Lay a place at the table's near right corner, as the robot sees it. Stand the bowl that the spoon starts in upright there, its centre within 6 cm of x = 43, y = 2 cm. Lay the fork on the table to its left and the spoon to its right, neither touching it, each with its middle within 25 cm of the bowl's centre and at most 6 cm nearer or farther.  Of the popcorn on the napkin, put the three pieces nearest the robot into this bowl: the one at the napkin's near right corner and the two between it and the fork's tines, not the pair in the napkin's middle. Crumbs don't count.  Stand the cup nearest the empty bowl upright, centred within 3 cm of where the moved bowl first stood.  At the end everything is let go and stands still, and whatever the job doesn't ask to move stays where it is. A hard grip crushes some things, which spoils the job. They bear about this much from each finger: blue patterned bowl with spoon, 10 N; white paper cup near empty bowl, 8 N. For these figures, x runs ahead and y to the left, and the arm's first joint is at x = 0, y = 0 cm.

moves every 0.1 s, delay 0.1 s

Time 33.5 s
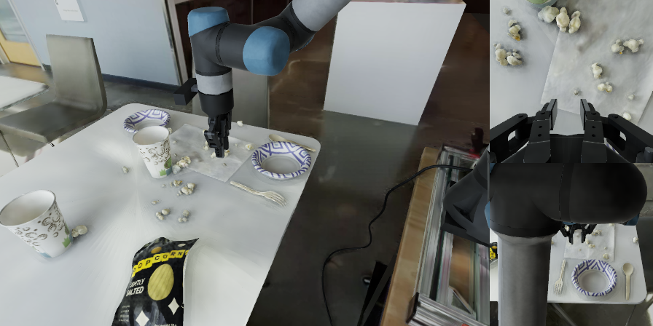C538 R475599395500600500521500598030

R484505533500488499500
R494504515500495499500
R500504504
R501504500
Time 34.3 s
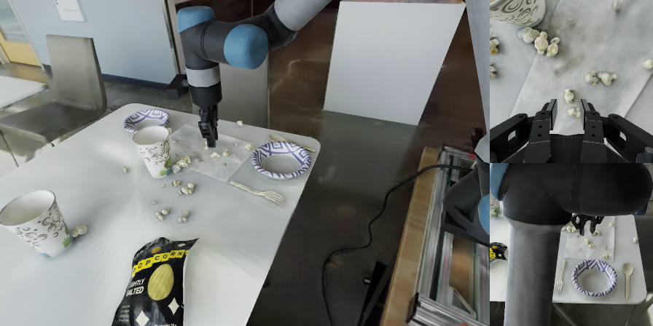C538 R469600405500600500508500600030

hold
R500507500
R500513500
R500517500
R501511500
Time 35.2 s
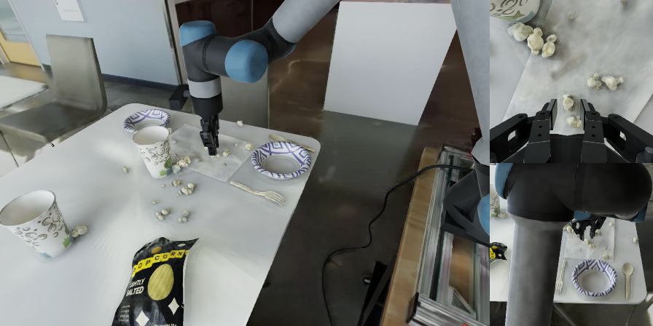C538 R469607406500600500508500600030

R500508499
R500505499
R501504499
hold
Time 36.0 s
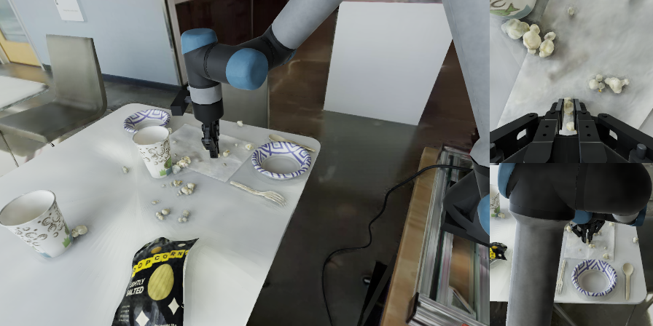C538 R469611406500600500508500600011

R500500500500500500492
R500500500500500500492
R500495500500500500492
R500490499
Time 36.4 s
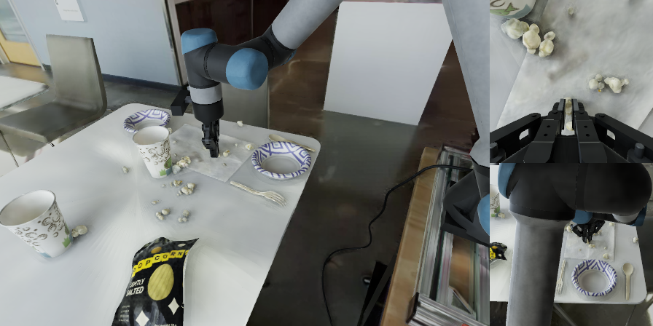C538 R469611406500600500508500600008

R499485500
R499482501
R499480501
R499479501
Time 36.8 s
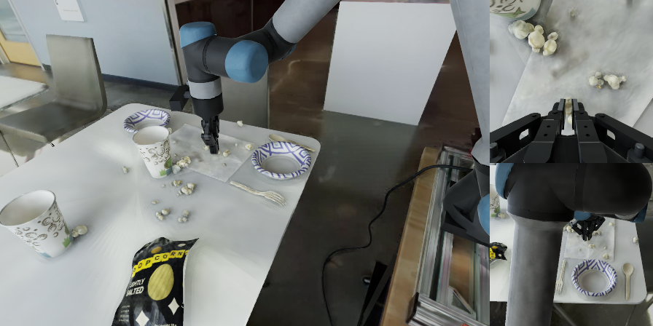C538 R470607405501600499508501600008

R498479502
R498482502
R498488502
R498493501
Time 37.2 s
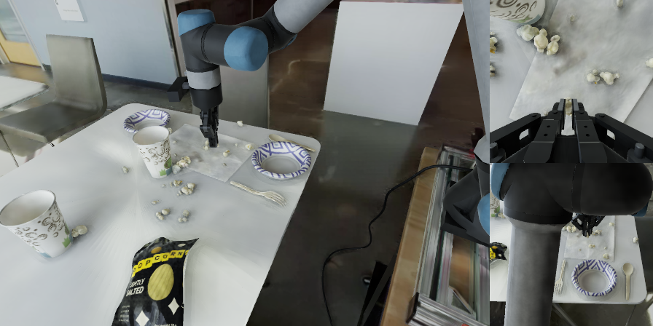C538 R470601405501600499508501600008

R498495501
R499496501
R499496501
R499496501
R499497501
R499498501
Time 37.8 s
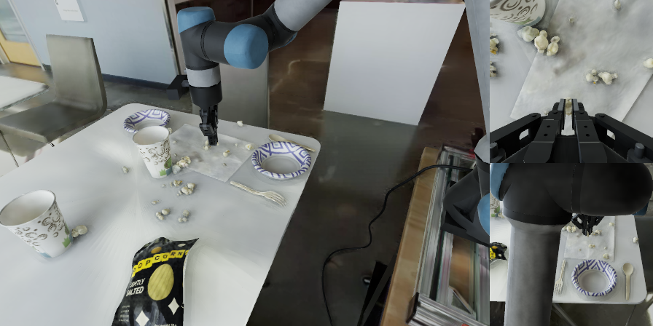C538 R469600405501600500508500600008

hold
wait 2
R507499500500499500492
R527497498500497500492
R553495495500495500492
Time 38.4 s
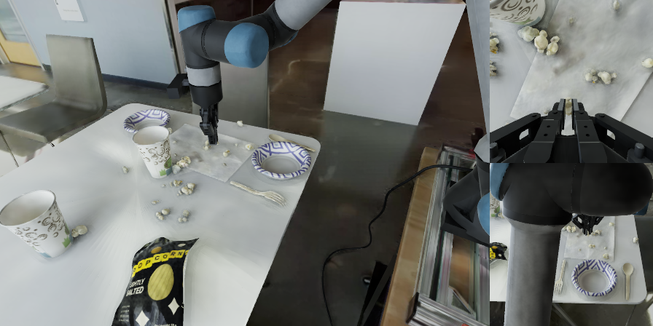C538 R471600405500600500507500600008

R576495489500493500492
R588497481500492500492
R591500474500491500492
R583504470500491500492
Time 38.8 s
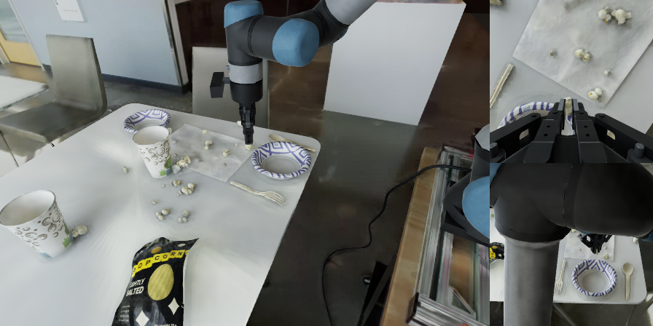C538 R498598401500600500498501600008

R566506471500493500492
R543505479500496500492
R519503490
R505501498
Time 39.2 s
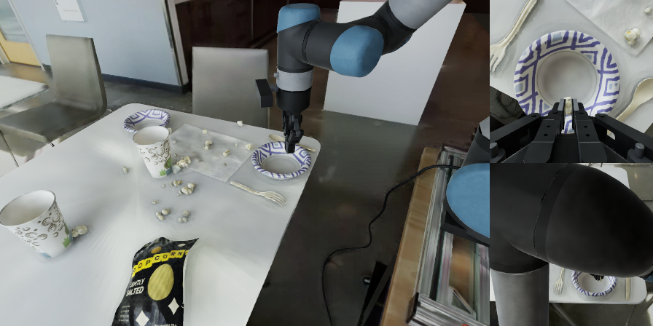C538 R519599392500600500490500600008

R500501499
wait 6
R501507500
R501513500
R501518500
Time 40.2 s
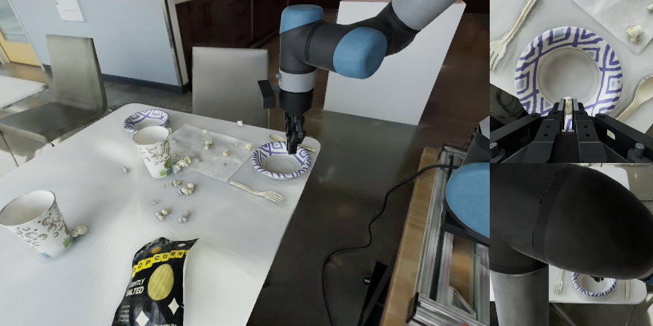C538 R520600392500600500490500600008

R500517500
R500517500
R500516500
R501512499
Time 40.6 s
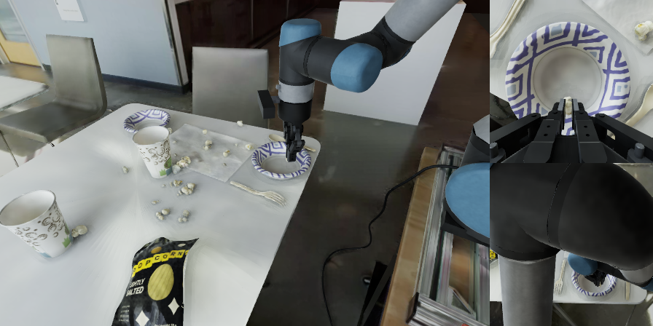C538 R520606392500600500490500600008

R501508499
R501506499
R501504500
hold
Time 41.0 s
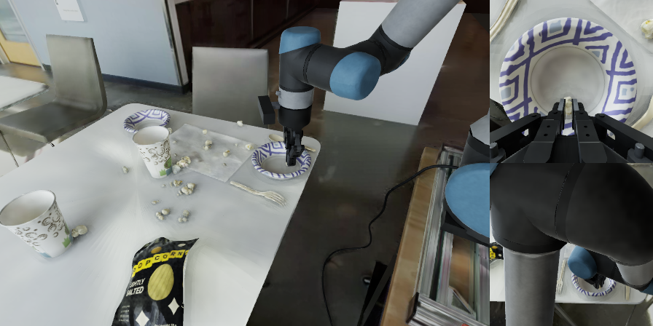C538 R520609392500600500490500600008

R500501500500499500514
R500501500500499500511
R500500500500500500511
hold
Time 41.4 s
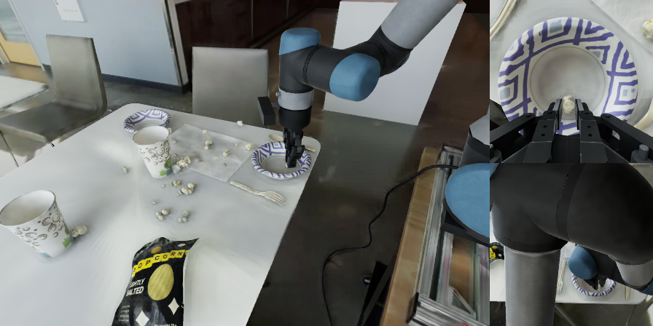C538 R520610392500600500490500599019

R501494500
R500488500
R500483500
R499482501
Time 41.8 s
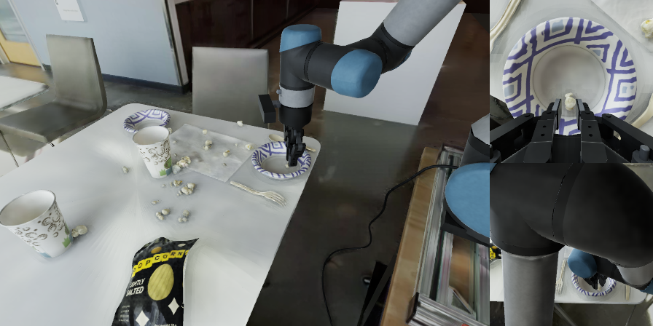C538 R520607392500600499490501599019

R499482501
R499486502
R499487502501500500520
R499486502501500500520
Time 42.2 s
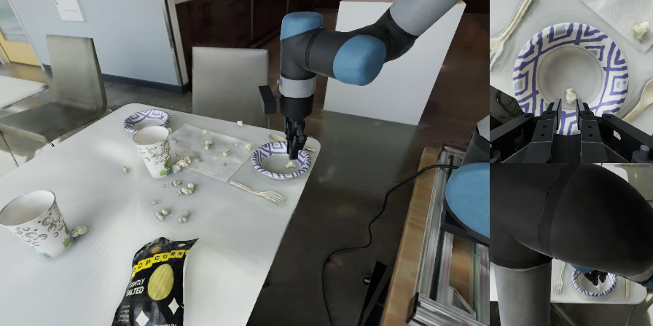C538 R521602391501600499490501599020

R498489502500500500519
R498494502500500501506
R498498502
R499498501
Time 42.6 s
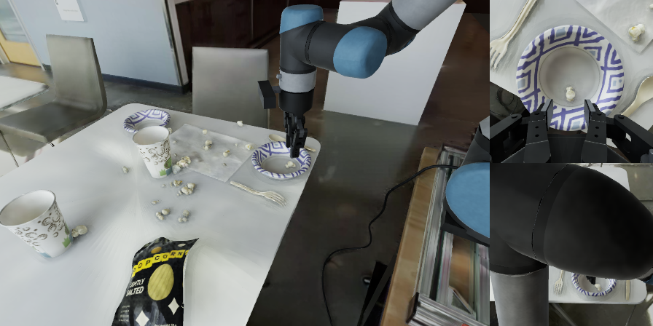C538 R520600392501600499490501599039

R499498501
R499498501
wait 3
R494499504
R479498512500499500500
R459497522500497500500
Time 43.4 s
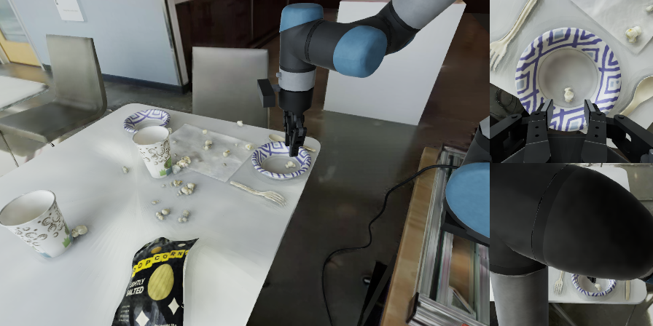C538 R519599393500600500490500599039

R440498529500496500500
R428500530500495500500
R423504527500496499500
R426507521500496499500
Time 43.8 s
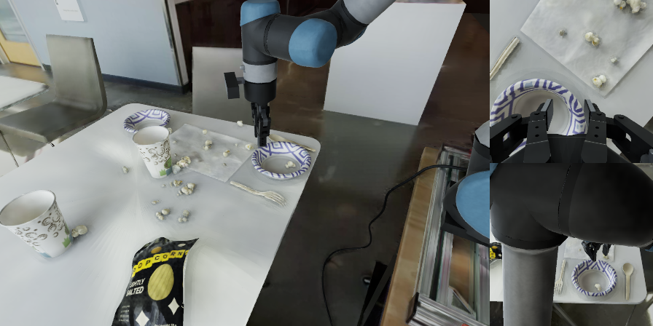C538 R497598403500600500485500599039

R439509514499497499500
R460508507
R483506502
R496504499
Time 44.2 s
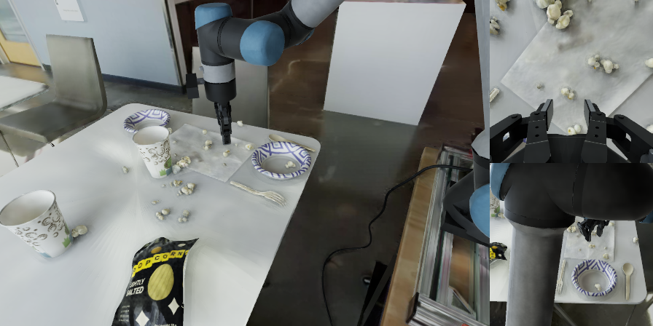C538 R477599408500600500482500598039

R500503498
R500503498
R500502499
hold
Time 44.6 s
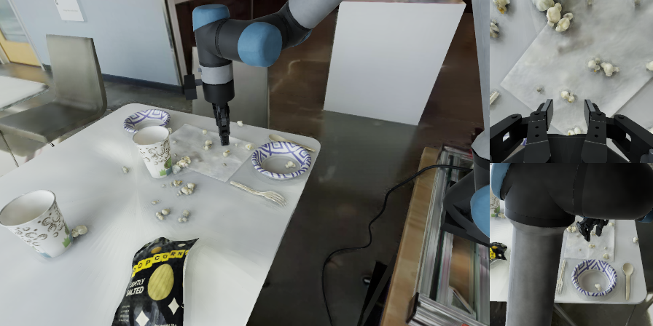C538 R477600408500600500482501598039

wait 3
R500506500
R501512500
R501517499
R501512499
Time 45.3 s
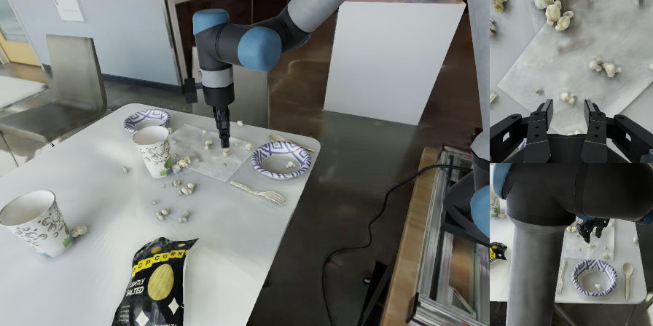C538 R477603408500600499482501598039

R501512499
R501513500
R501517500
R500512500
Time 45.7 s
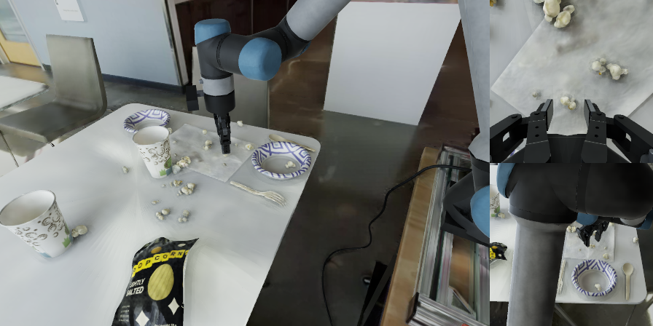C538 R477607407500600499482501598039

R501508500
R501505500
R501504500
hold
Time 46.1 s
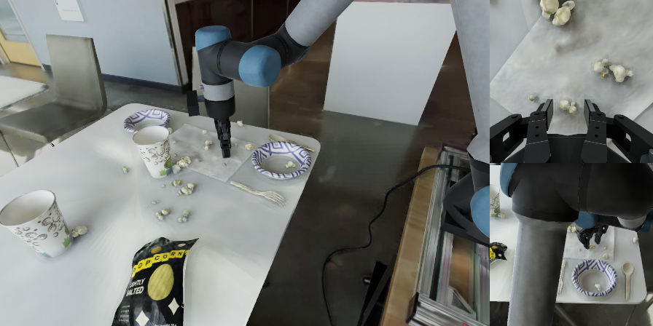C538 R477610407500600499482501598039

R501501500501500500461
R501501500501500500461
R501500500500500500463
R500500500500500500478
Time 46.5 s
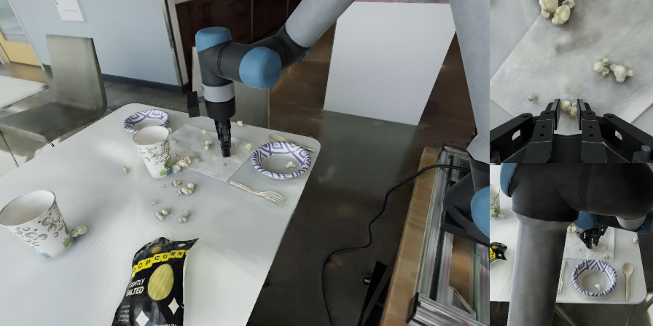C538 R477611407500600500482500598019

R500500500500500500485
R499499500500500500485
R500495500500500500485
R500489500
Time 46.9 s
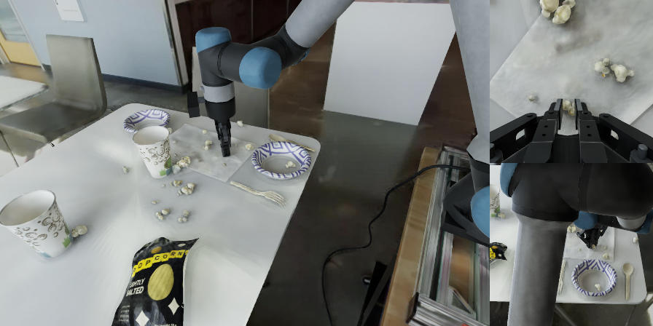C538 R477611407501600500482500598015

R500484501
R500482500
R499481501
R499480501
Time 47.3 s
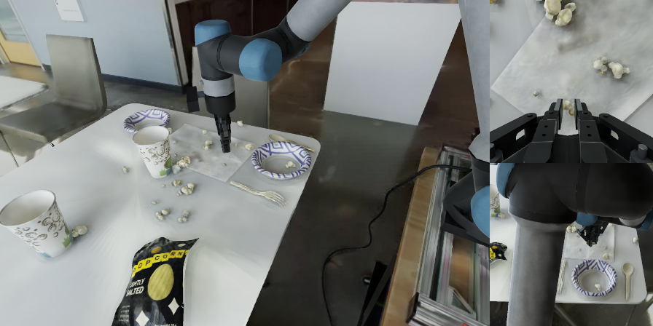C538 R477606407501600500482501598015

R498480502
R498483501
R498489501
R499493501
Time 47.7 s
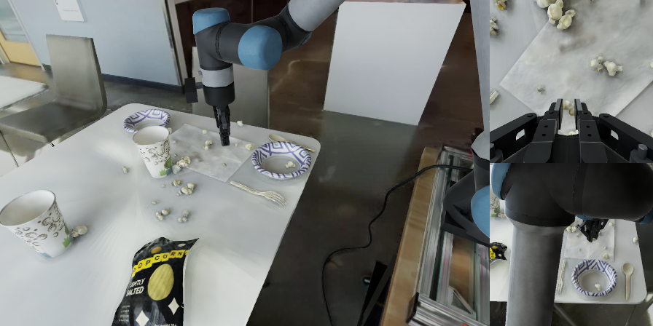C538 R477601407501600500482501598015

R499495501
R499496501
R499496501
R499496501
R499497501
hold
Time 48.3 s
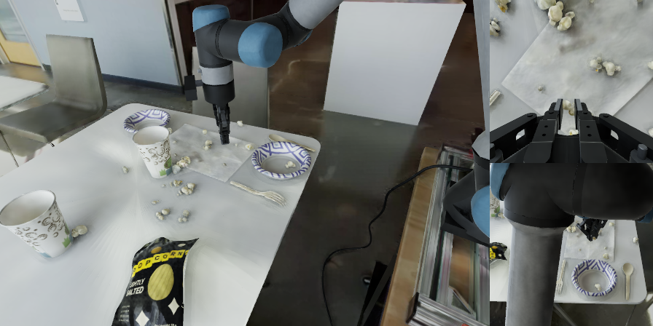C538 R477600407501600500482500598015

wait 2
R507499497
R525498488
R548497476
R565498465
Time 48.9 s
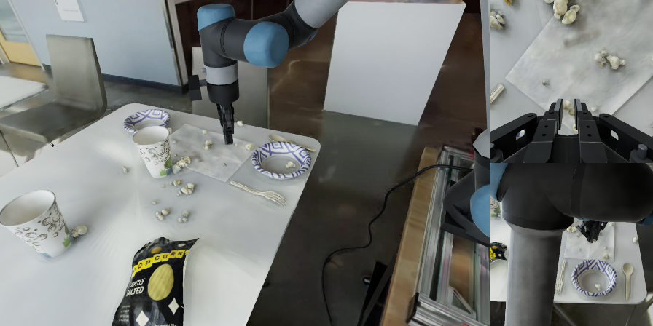C538 R482599405501600500482500598015

R570500460
R563502462
R543503473
R520502487
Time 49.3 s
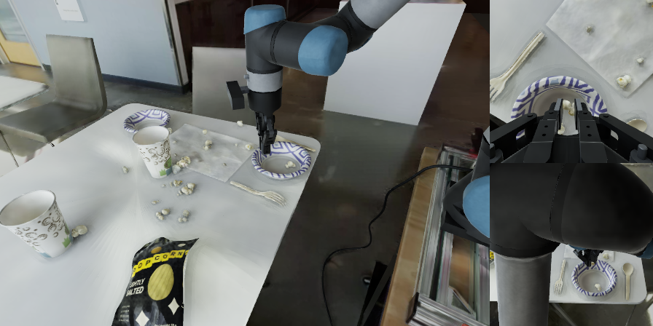C538 R505599391501600500482500598015

R505501497
hold
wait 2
R501507500
R500513500
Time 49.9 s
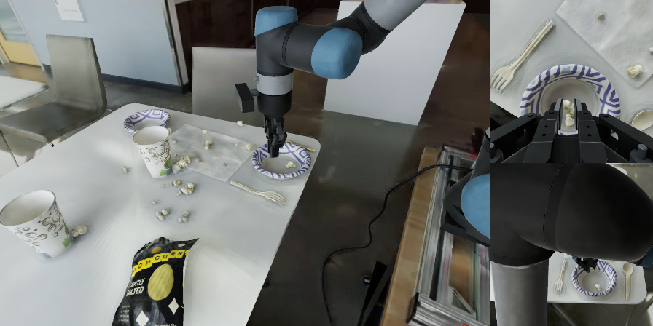C538 R508600390500600500482500598015

R500518500
R500518500
R501518499
R501517499
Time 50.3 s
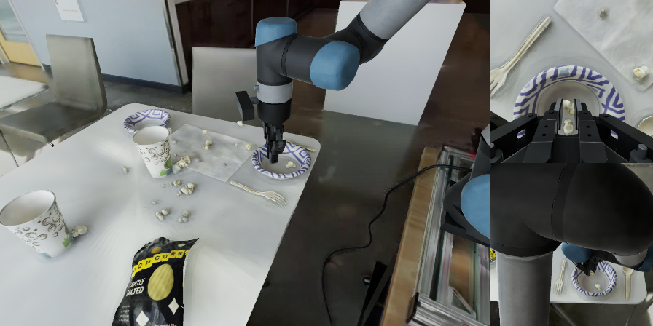C538 R508605390500600500482500598015

R501513499
R501509499
R501507499
R501506499
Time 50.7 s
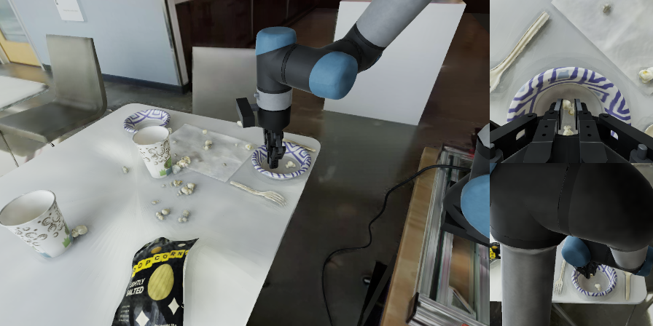C538 R508608390500600500482500598015

R501504499
R501502499499500500515
R501502499499500500515
R500502499499500500515
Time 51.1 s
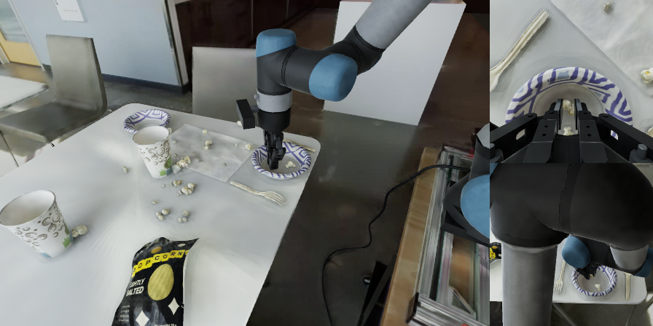C538 R508609390500600500482500598018

R500502499500500500507
R500495499
R500489499
R500483500
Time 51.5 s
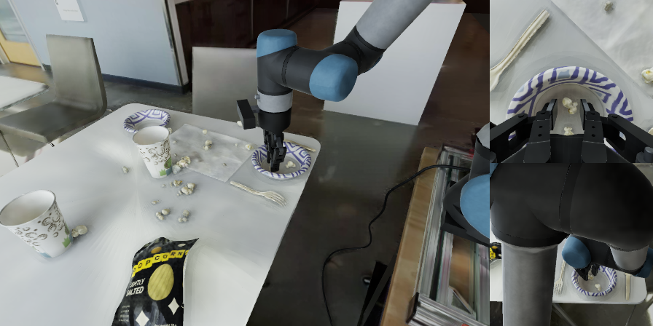C538 R508609390500600500482500598029

R499483500
R499482501
R498486501
R498487501500500500509
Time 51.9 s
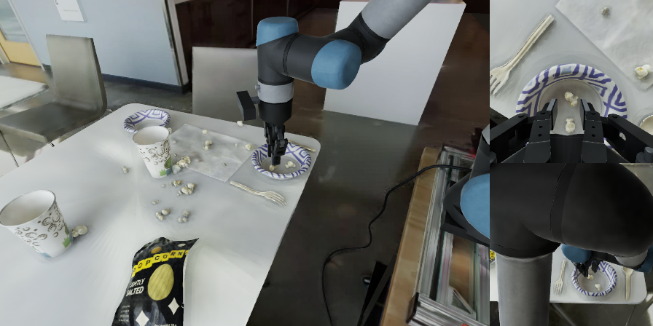C538 R509603389500600500482500598029

R498487501500500500509
R498489501500500500509
R498493501
R498497501
